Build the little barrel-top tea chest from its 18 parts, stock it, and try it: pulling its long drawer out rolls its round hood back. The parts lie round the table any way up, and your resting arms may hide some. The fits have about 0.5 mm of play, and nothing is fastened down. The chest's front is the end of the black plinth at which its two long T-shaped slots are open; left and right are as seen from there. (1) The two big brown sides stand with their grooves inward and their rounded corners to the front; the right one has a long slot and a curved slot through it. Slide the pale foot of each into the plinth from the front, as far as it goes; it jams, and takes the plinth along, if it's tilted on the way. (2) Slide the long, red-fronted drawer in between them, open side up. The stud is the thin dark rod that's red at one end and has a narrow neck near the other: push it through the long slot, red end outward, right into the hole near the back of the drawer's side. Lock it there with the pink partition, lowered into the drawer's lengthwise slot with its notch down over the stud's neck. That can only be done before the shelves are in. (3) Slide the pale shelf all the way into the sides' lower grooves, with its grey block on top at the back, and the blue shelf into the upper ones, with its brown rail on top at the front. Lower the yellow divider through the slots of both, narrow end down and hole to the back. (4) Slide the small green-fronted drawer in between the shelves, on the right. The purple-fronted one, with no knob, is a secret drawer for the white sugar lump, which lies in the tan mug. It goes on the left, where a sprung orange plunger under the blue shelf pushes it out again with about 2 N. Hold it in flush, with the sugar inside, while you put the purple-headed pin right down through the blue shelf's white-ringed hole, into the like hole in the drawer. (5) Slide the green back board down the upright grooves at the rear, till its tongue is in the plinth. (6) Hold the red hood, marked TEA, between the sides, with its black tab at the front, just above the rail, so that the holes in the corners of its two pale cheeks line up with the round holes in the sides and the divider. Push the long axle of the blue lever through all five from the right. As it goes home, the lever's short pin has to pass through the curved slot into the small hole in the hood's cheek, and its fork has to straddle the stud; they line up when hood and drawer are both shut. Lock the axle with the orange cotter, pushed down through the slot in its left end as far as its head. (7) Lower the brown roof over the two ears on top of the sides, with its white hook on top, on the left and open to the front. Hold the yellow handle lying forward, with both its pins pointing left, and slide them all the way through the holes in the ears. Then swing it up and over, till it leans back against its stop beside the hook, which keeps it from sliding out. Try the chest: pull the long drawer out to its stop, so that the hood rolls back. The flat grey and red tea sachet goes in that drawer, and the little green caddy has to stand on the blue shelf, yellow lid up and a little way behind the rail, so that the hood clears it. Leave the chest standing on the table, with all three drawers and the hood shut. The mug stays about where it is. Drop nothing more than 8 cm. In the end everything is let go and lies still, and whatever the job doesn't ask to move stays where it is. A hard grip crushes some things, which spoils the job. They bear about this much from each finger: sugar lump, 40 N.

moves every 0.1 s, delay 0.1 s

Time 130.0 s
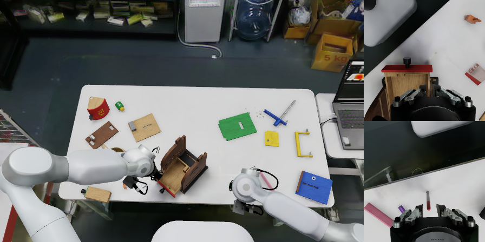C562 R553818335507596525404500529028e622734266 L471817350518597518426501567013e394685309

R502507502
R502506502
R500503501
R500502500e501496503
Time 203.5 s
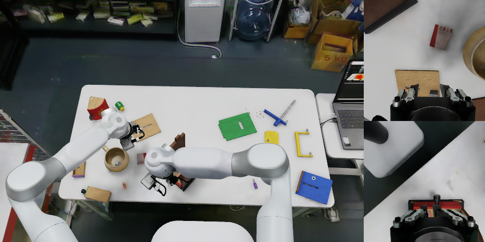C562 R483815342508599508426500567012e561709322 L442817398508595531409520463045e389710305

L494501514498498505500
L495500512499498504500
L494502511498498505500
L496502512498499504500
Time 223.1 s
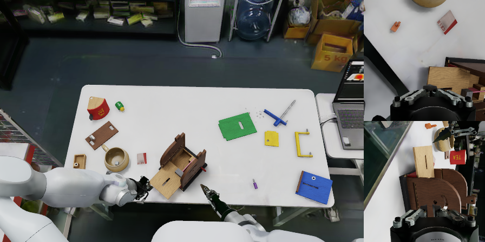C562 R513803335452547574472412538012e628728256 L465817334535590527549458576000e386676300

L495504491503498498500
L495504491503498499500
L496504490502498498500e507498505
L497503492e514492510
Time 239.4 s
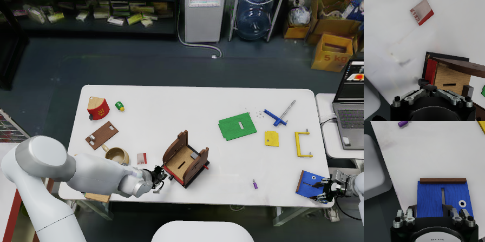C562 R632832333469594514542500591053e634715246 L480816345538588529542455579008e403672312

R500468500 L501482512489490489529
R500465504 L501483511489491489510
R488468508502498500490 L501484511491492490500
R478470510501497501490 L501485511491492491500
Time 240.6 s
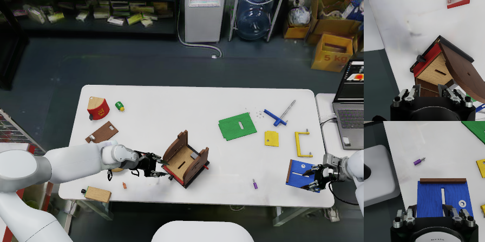C562 R612803339466594510531501595053e635709244 L481801350563577507504488599037e388677303

R474475509501495501490 L502489506491493492500e490512494
R475477510501496501490 L500491507493494494500e490512494
R475477511501496501490 L500490506493494493500
R473476509501495501490 L502488506491493492500
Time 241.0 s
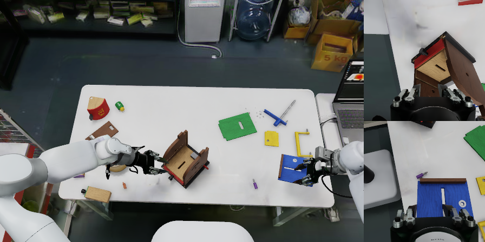C562 R604797341465593508527502596053e635709246 L482798351569572503496500600037e385680301

R475478510501496501490 L500491506493494493500
R476479509501496501490 L500491506493494493500
R472477509501496501490 L501490505491493492500
R474479508501496501490 L500491506493495494500
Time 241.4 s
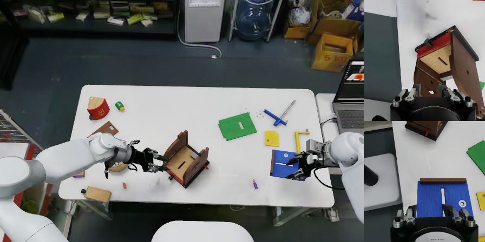C562 R594789344464593506521502598053e634711251 L483793352576565501487514598037e383683300

R474480509501496501490 L500491505492495493500
R472479509501496501490 L500489506491493492500
R473480508501496501490 L498493506493494494500
R474481508501496501490e496494516 L500491505492494493500e493512495
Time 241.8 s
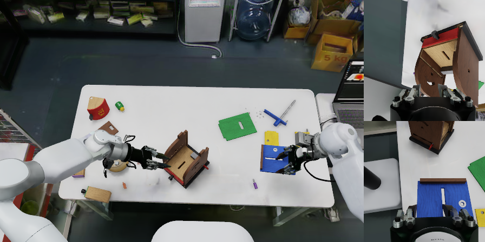C562 R583782347463593504516503599053e632712257 L483790353582557500481528594037e382686299

R471481509501495501490e496492519 L501489505491493492500e493513494
R474483507501495500490 L500491505493494493500
R472484505500496500490 L501491504492494493500
R470484506500496501490 L501489505490493492500
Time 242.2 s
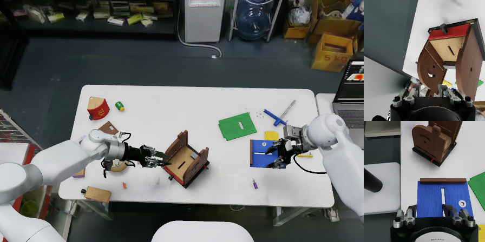C562 R572776350462593501510502599053e630711264 L484785354589546501476544587037e380690297

R472486506501495501490 L499492504492495494500
R473486506501496501490e494487518 L499492504493495494500
R469485506500496501490e493484521 L501489505491493492500
R474487506500496500490 L500491504492494493500
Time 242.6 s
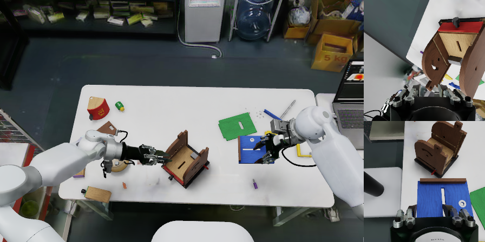C562 R559770353461592499504502600053e627710272 L485781356593537503475558577037e379693296

R472488505500496500490 L500492504492494493500
R469488506500496501490 L500490505491493492500
R472488505500496501490e490485519 L500492503492495494500
R473489505500496501490e490481519 L500491503492495494500e494510493
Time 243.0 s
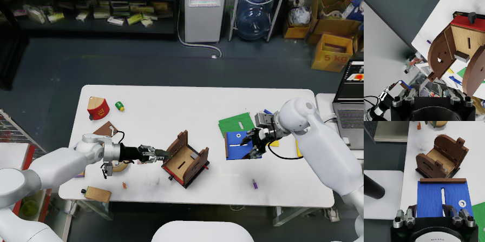C562 R547767355460591496497503600053e623707281 L485778357596529506475570567037e377696295

R472489507500496500490 L501488505491493492500e493511491
R472490506500496500490 L500491504493494492500
R472490505500496500490 L501492502492495493500
R469490506500496501490e485484520 L501489503490494492500
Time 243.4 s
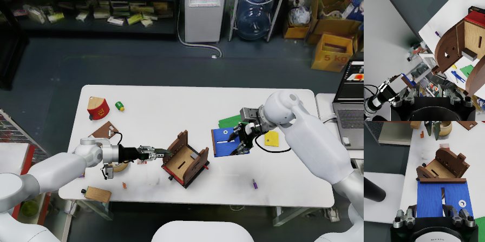C562 R537764358460592494493503600053e619703288 L485774358597521511477579557037e375698292

R472491505500496501490e486480517 L501490503492494493500
R475491506501497500490 L501491502492494493500
R470491507500496500490 L501490502491494493500
R471491505500496501490 L501492502492495494500
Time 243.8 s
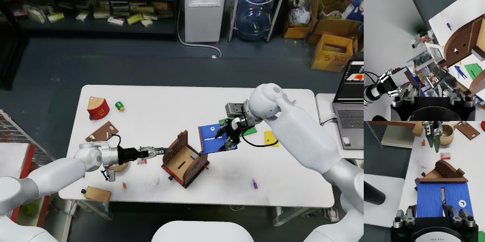C562 R523761360460591492486503599053e611697297 L486769359598511519482589542037e374700290

R471491505500497501490e482482516 L501491502492495493500
R472491505500497501490e481478515 L501491503492494493500
R475492505501496499490 L501492502493495494500e495507491
R486495504 L501494500496497496500e496506493
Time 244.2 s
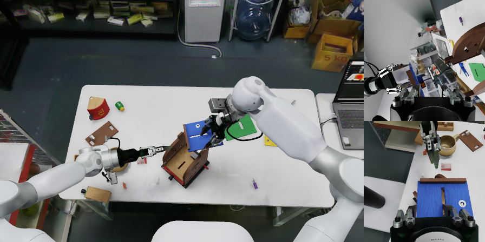C562 R512758362460591490481503598053e605692303 L486766360597505525487595530037e372701288

R495497502 L501491502493495494500
R500498501e499481498 L502487504489493491500
R500498501e499477498 L502487502489493490500
R503498502 L502489502490494492500
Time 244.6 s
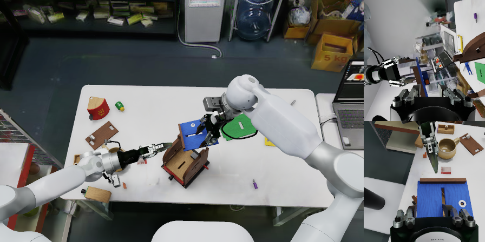C562 R510758363460591490480503598053e602689304 L486761362594498534496599516037e371703286

R501498501 L501492501492495493500
R500497500 L501494500496497496500
Re498482498 L501496500496497497500
Re498478498 L500493503495496495500
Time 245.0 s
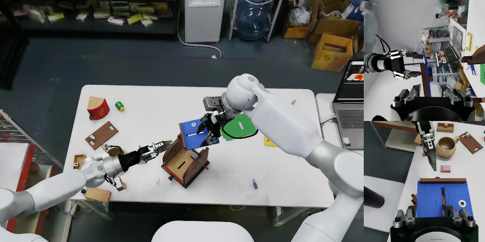C562 R510757363459591489480503598053e602686304 L487759362592495539502600507037e370704284

R503500502 L501492502494496495500
L501493502494496495500
L501494500497498497500e497504494
Re498489499 L501498499e498504495
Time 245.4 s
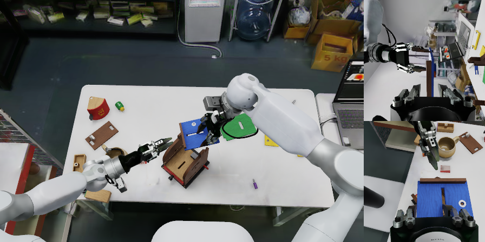C562 R510757363460591490480503598053e601682304 L487757363589493544509600499037e369704282

Re498489499
hold
hold
hold
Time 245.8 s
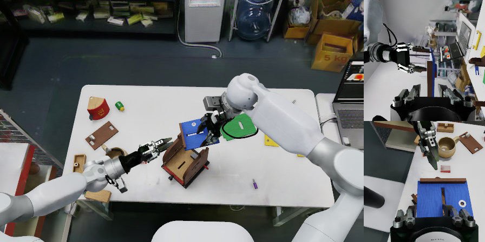C562 R510757363460591490481503598053e601680304 L487756363589493545509600499037e368705282

hold
hold
hold
hold
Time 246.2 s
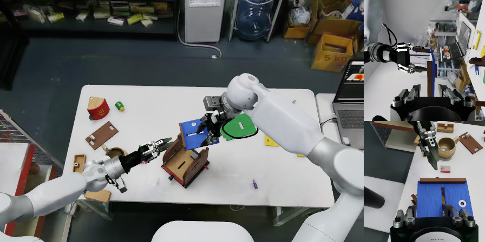C562 R510757363460591490481502598053e601680304 L487756363589493545509600499037e369705282

L508500505
L516500509
L514500507500500499500
L511500506
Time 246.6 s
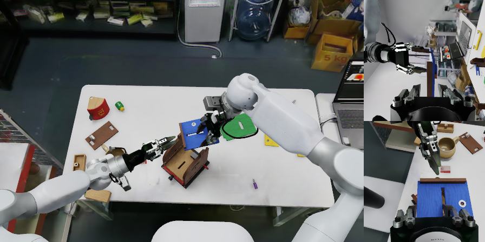C562 R510757363460591490481502598053e601680304 L492756365589492544509600499037e371706285

L510501507
L512500506
L508501505
L506501504500500499500
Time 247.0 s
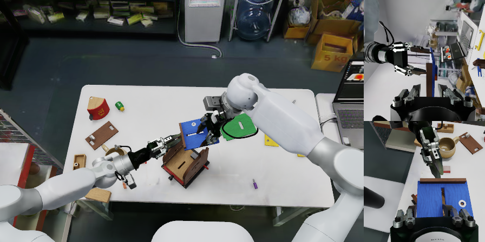C562 R510757363460591490481502598053e601680304 L495756367589492544510600498037e373707288

L506500505
L506500504
L505500504
L506501504
